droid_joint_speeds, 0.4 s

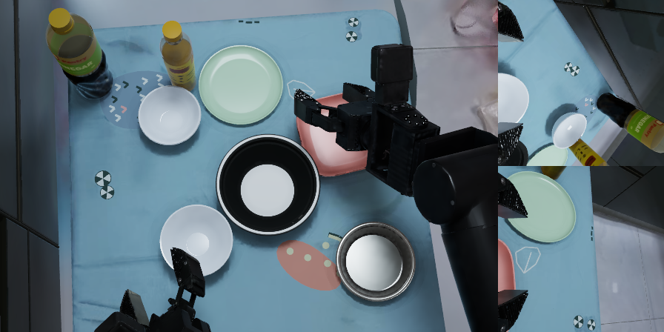R joints -15 -11 10 -92 -36 55 -6, 551 -121 78, 64 34 -70, 16 -94 -31, 48. L joints 41 7 -26 -128 31 1 47, 294 143 127, 75 21 -62, 53 -76 37, 53. Camera 163 23 1158, 25 -2 -97, -9 -100 0

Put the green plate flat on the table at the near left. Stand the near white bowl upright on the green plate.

[-0.30, -0.04, 0.20, 0.50, -0.19, -0.19, 0.03, 0.65, -0.11, -0.15, -0.20, 0.43, 0.06, -0.66, 0.09, 0.55]
